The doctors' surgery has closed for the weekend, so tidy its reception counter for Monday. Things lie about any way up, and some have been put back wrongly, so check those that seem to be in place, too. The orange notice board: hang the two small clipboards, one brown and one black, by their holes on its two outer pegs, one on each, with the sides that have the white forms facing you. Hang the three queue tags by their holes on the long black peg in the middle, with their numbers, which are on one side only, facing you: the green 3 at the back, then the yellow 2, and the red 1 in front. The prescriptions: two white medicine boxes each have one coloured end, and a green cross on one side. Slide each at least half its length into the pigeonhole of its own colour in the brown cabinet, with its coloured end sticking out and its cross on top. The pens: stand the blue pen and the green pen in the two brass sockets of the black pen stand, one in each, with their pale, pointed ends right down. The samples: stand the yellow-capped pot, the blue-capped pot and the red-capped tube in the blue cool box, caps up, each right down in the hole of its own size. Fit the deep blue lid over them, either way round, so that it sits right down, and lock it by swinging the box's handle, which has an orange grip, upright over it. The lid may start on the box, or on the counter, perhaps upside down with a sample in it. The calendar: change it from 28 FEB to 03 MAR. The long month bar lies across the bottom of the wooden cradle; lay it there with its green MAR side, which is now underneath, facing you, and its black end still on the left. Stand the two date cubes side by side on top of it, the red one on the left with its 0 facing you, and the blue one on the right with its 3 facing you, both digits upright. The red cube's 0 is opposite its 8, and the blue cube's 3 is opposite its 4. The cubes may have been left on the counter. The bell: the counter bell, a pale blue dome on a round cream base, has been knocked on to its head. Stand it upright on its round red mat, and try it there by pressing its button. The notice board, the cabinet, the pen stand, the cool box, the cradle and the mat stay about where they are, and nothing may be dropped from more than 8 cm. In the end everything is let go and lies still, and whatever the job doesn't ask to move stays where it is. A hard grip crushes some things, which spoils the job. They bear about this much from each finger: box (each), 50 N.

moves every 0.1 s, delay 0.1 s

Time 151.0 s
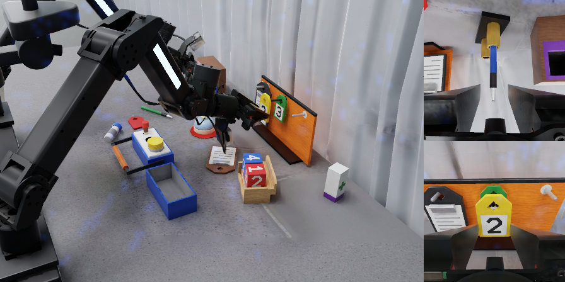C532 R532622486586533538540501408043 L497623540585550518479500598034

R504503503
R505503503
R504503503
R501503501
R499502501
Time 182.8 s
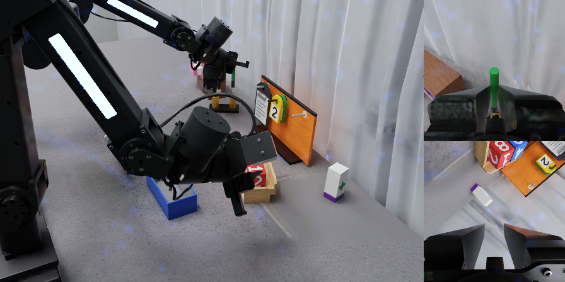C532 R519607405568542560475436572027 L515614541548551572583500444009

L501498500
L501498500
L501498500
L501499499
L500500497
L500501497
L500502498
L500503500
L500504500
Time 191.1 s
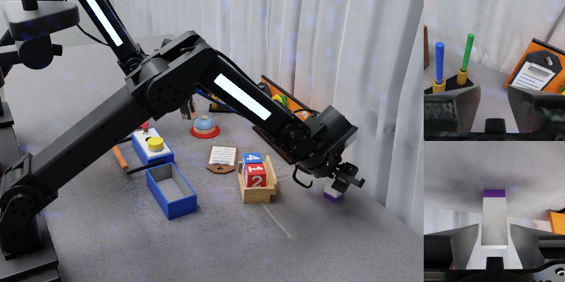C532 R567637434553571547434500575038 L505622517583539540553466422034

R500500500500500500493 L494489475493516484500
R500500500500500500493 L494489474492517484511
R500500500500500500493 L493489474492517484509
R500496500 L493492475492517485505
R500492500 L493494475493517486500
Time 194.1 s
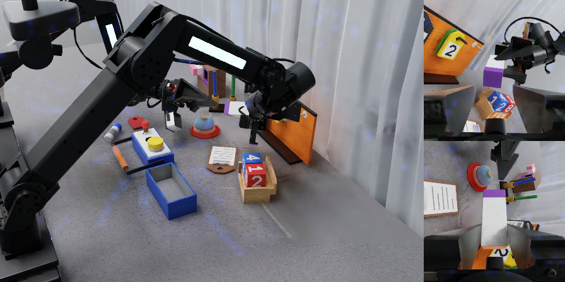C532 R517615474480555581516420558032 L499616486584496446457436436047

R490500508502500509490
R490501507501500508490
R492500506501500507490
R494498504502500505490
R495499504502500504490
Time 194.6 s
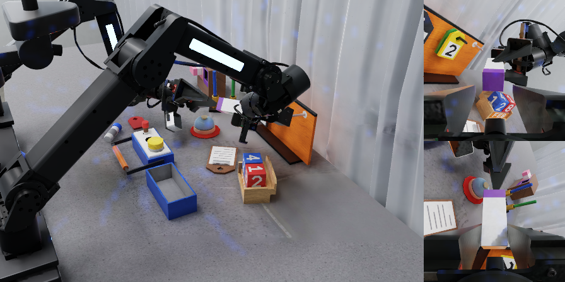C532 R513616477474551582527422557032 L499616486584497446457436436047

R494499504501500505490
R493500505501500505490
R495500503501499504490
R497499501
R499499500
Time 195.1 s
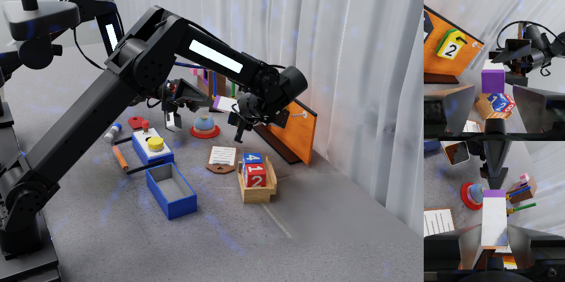C532 R511616479471548583532423556032 L499616486584497446457436437047

hold
hold
hold
hold
hold
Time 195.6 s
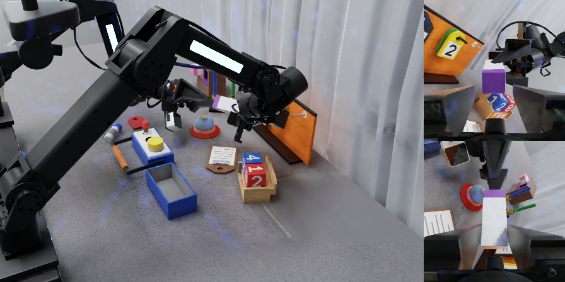C532 R511616479470548583532423556032 L499616486584497446457436437047

hold
L503501498
L506502497
L510502495
L513502492
L513501491
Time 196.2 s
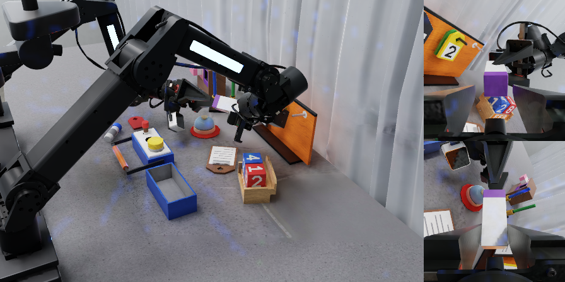C532 R511615479470548583532423556032 L501616485584496446456436437047

L512501493
L509502496
L507502497
L504502499500499500477
L502502499500499500477
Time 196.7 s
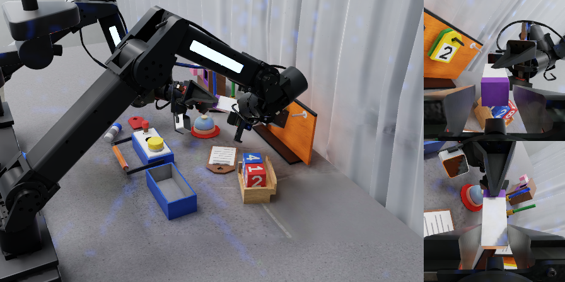C532 R511616479470548583532423556032 L505616482584496445456436437042

L501502499500500500487
L501502501500499500493
L501502500500499500493
L501502500500499500493
R499499500500500500514 L501502501
R499500500500500500512
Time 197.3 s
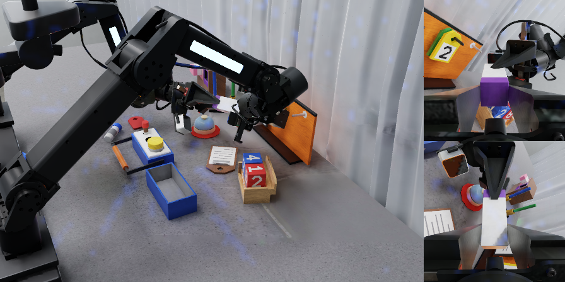C532 R511616479470548583531423556033 L505616482584496445456436437032

R500500500500501500509
hold
L500498499
L500498499
R502498496
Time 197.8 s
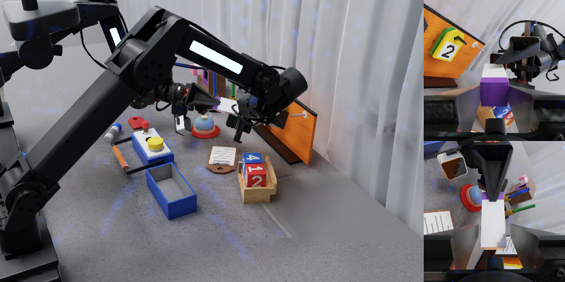C532 R511616479470547583532423555043 L506617482584497446457435437032

R503497493
R505492485
R508489478
R509485471498501500500
R507483467496503500500
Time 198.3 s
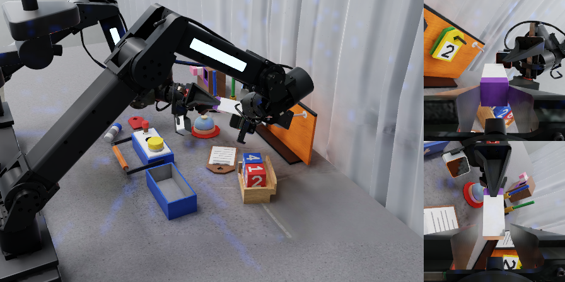C532 R514613473472548583533424556043 L506617482584497446457435437032

R503484464491507500500 L498497505496499501490
R502487463486511500500 L497496509493498503490
R501494476489508501500 L497497508494498502490
R501496475489509502500 L495496513490497504490
R499496468486512502500 L493494519484496507490
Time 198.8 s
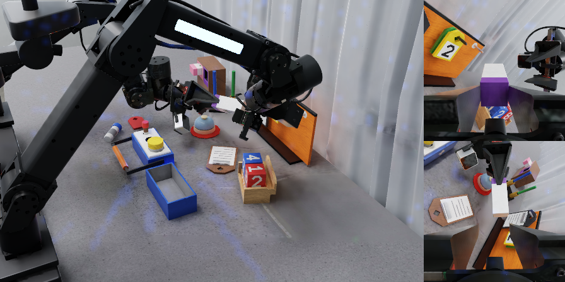C532 R516605459481559578539431561043 L505616483585495447459431441032

R501494474489510501500 L494495516487497506490
R503492473488511500500 L494494518486496505490
R500495468486512502500 L493494520483495507490
R500495474488509502500 L495495515487496506490
R502494472488510501500 L495494516486496506490
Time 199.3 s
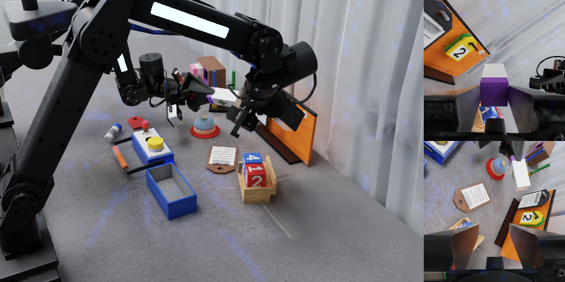C532 R516601446493573568550443566043 L502614491588493453469416455032

R499495467486512502500 L492494520483495507490
R499494473489510501500 L494496517486496505490
R501494471488511502500 L494494518486496505490
R499494467485513503500 L493494520483496507490
R499494473488510502500 L494495515486497506490
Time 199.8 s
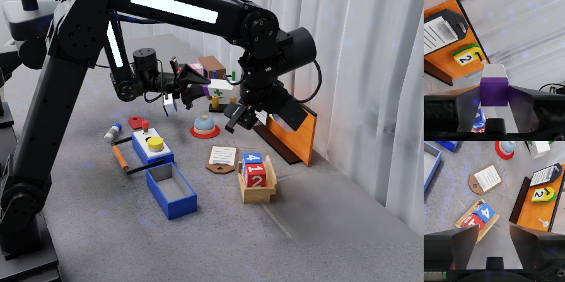C532 R517598434502584555561455566043 L499611498591492460479406472032

R501492471488510501500 L494495516486496506490
R500492467486512501500 L492496520483495508490
R499493472488510501500 L494497516486496506490
R500492470487511501500 L494497518485496506490
R500492466485513501500 L493497520483495508490
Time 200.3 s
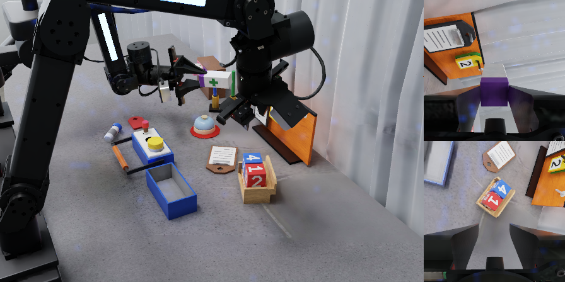C532 R517594421509592538571467562043 L496609505594492467489401492032

R500493471488510501500 L494497515486496506490
R499492470488510501500 L494497517485496507490
R498492467486512502500 L492497520482495509490
R498492470487511501500 L491495524479495509490
R498494478491508501500 L490496525478494509490
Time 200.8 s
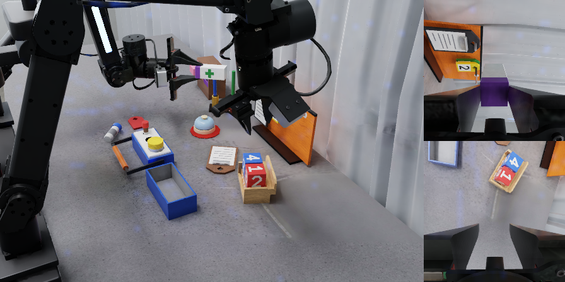C532 R518590408513597519581478555043 L493606513596495474498401514032

R498497489495504501500 L490498525477494510490
R499499493497502501500 L490496524477495510490
R499501496 L490496524477495510490
R499501496 L489497524477495510490
R499502496 L490498523477495510490
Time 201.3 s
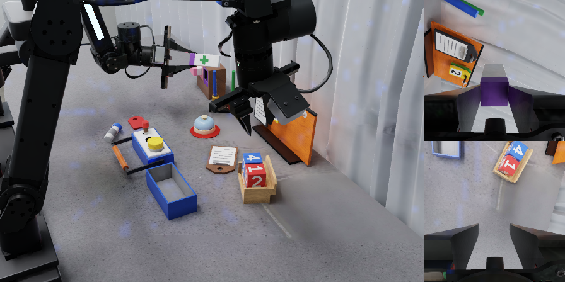C532 R518588405514598514583481552043 L488603524599501484508411545032

R499501496 L489499523478495510490
R499501497 L489502521477495509490
R499501498 L489505521477494508490
L490513521477494507490
L490517522477493505490
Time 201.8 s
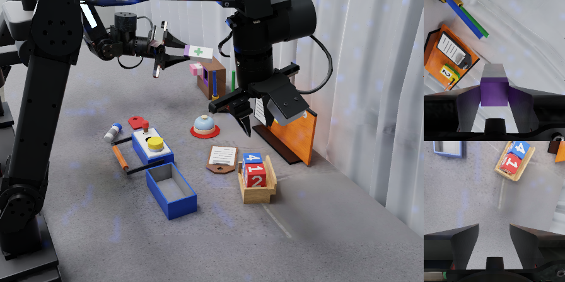C532 R517588404513598513583482552043 L484602535599510492513432572032

L490524522477493504490
L490527522477492503490
L490527523478492501490
L490526523478491501490
L490526523478491501490
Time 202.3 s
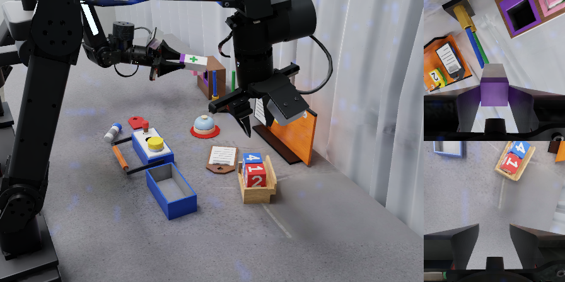C532 R517589404513598513583482552043 L479614545599514500506461592032

L491525522479492501490
L494516515487494500490
L494514513488495501490
L495514513489495500490
L494517512488495501490
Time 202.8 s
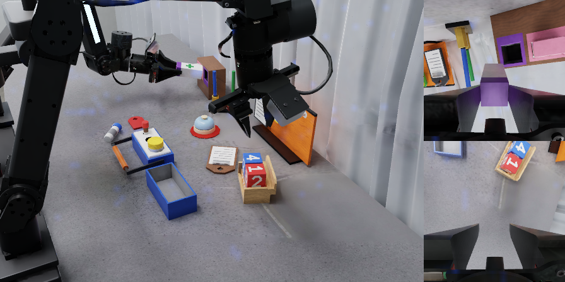C532 R517589404513598513583482552043 L476623553598516507496485599032

L494513510491496501490
L496508508493497500490
L497509507493497500490
L496510506494497501490
L497506505496498500490
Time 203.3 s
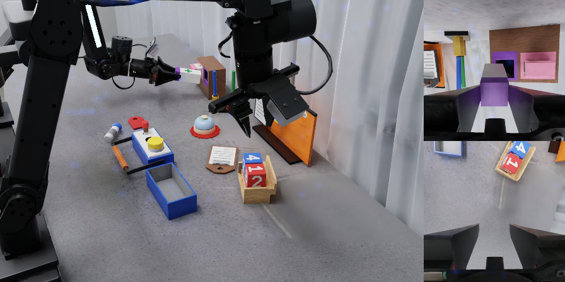C532 R517589404513598513583482552043 L474628557598518509491498600032

L500503505
L503502505
L503501503
L503503503
L503504503
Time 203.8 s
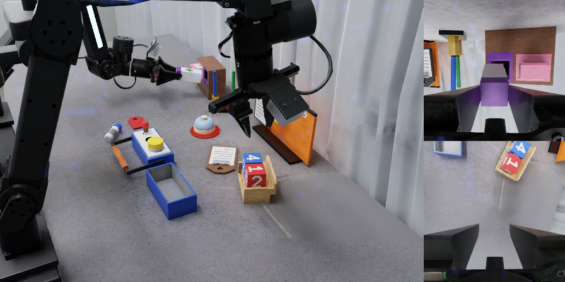C532 R517589404513598513583482552043 L475628559598518510490499599032

L501503503
L499504501
L499504501
L499503501
L499503501
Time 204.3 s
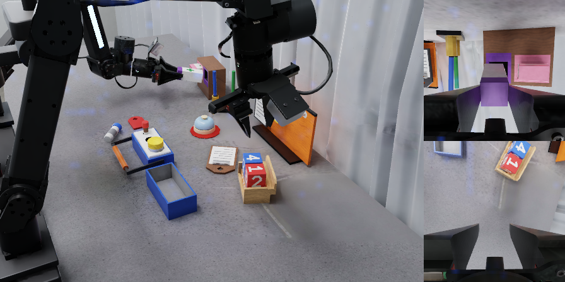C532 R517589404513598513583482552043 L476629560598518510490500599032

L499502500
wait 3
L500501501
L500501502
L501501503
L502500502
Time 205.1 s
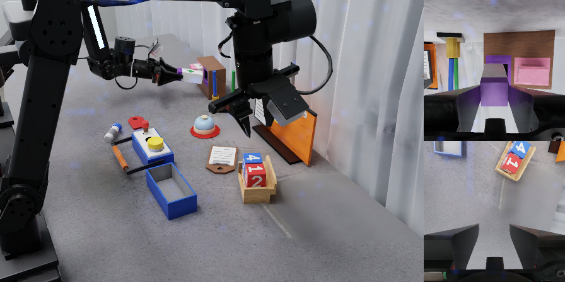C532 R517589404513598513583482552043 L476630560598519510490500599032

L502500502
L503499502
L504499502
L505499502
L504499503
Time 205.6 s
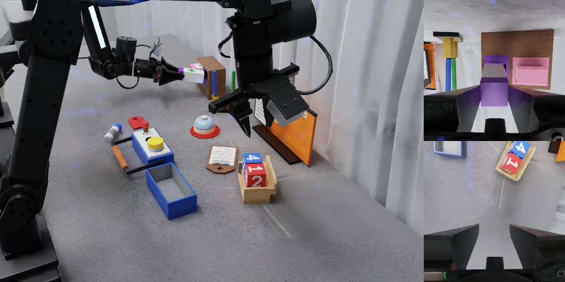C532 R517589404513598513583482552043 L477630561598519510489500599032

L503498503
L503497504
L503496504
L505497502501499498490
L506499501
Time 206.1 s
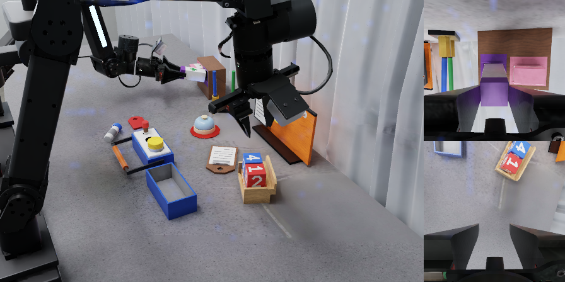C532 R517589404513598513583482552043 L478629562598519510489501599032

L506500500501496496490
L507500499501494494490
L506500499501494495490
L503499500501497497490
hold
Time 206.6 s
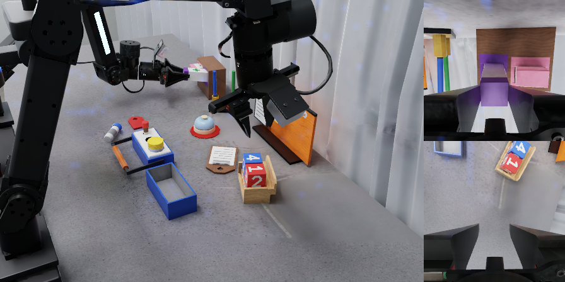C532 R517589404513598513583482552043 L481630562598513516484500599032

hold
hold
hold
hold
hold
hold
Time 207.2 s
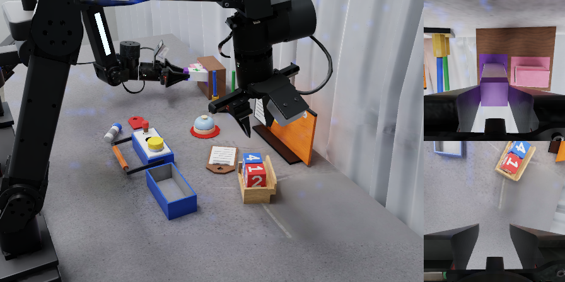C532 R517589404513598513583482552043 L481630562598513517483500599032

hold
L502500499500498498490
L504502498501495496490
L504502499501495496490
L505501499501495496490
L505502499501494495490
L506503498501493495490
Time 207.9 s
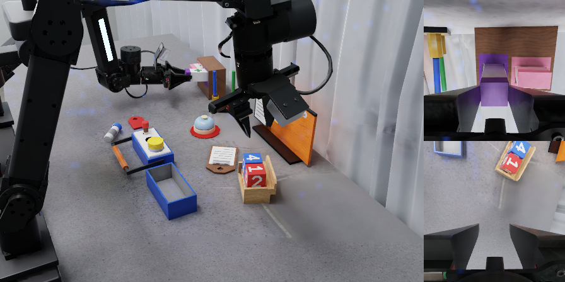C532 R517589404513598513583482552043 L483631561597507523477500597032

L507502499501494495490
L505501500500496497490
L505501501500497497490
L506501501500497497490
L506502500500497498490
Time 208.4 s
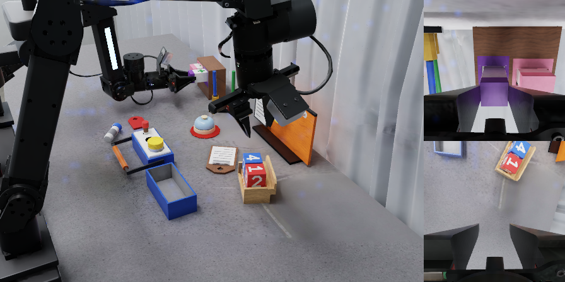C532 R517589404513598513583482552043 L486632561595500530470500595032

L506501500
L507500502
L507501503
L505502501
L505502501
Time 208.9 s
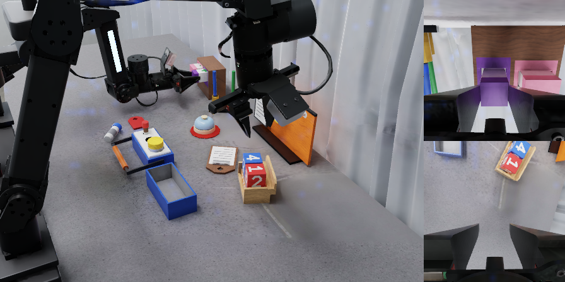C532 R517589404513598513583482552043 L489631562595499532468500595032

L506502501
L508502502
L505502501
L502502500
hold
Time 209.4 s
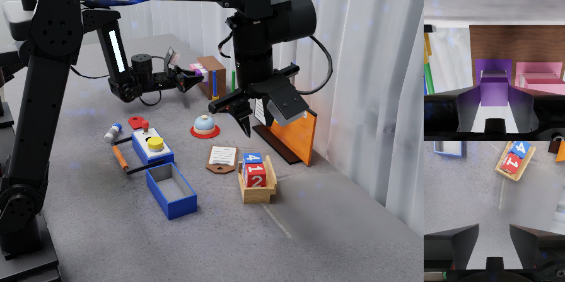C532 R517589404513598513583482552043 L491631563595499532468500595032

L500502499
L500502499
hold
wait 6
R499505508501502500500 L500500500501500500514
R498509517502505501500 L500500500501500500512
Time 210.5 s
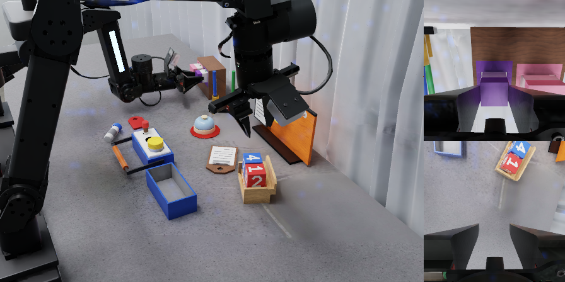C532 R517589404512598513584483552043 L491632562595499532468500595033

R497514527503508502500 L499500500500500500509
R497518533503509502500 L498500500
R496520534504510502500 L497500499
R496520534504511502512 L492499498
R496520534504511502512 L488498497
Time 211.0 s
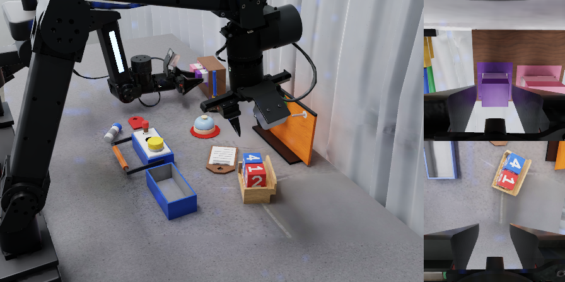C532 R514596417511598515590484541045 L490633562595500532468501595043

R495521535504511503507 L486496496
R497513523503508502500 L491494499
R497514522503508502510 L494494499
R496518526503509502510 L495495498
R494524534504509503506 L494495498
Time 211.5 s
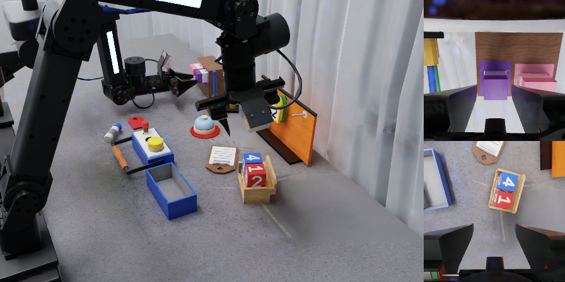C532 R512603429510598517595485528061 L486633560595500533467501595043

R497516523503506502500 L496495499
R497517521503507503510 L498495500
R496521524503508503510 L500496500
R493528531503509504506 L500496501
R495518521503506503500 L500496501
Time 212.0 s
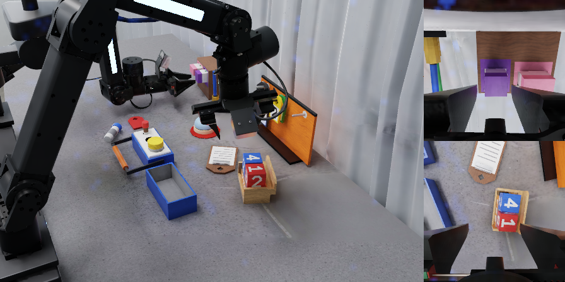C532 R510613441509598520598488516073 L484633559595500533467501595043

R496518519502506503509 L500496500
R497523523502507503509 L500497500
R494530529503508504505
R496519520502506503500
R497517520503506503500
